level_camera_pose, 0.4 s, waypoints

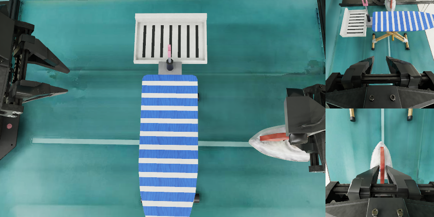R 249 632 121, -33 95 2, 4 -1 100, 10. L -187 533 203, 77 64 -1, -1 0 -100, 28. Camera 799, -1 96 27, 100 1 0
R562658280467595502504499600010 L453633301577564499499500400028

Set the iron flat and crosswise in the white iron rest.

R552634315467594499504502600000 L453633301577564499499500400030
